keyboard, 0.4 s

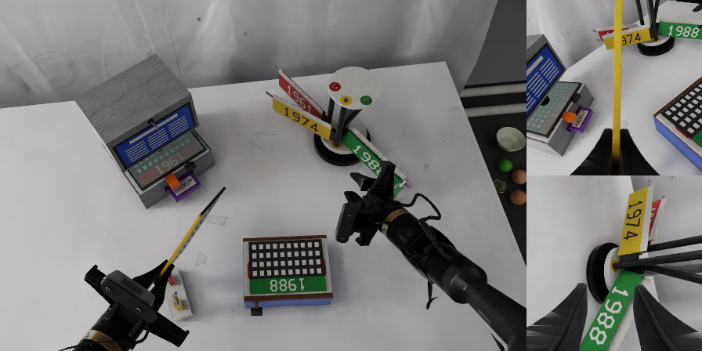R 157 782 395, -36 52 78, 21 -77 61, 33. L -167 675 200, 37 42 83, 81 29 -51, 4. Camera 944, -2 88 47, 100 2 0

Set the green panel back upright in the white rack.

R> d64 f27 w35 k18 e15 j5 L> a6 r19 s7 q4 l10 x4
